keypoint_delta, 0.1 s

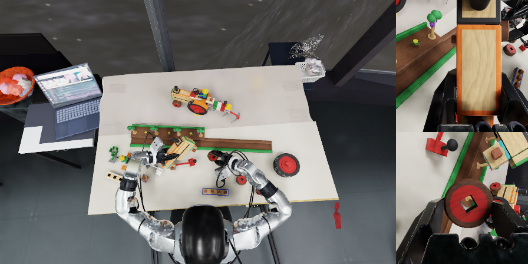R 58 901 237, -71 56 44, -29 -79 54, 51. L -119 880 252, 84 45 31, 48 -36 -80, 31. Camera 1031, -2 93 37, 100 2 0

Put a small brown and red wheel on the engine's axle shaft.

R504496507474463518486475486 L500498501494503514507493492
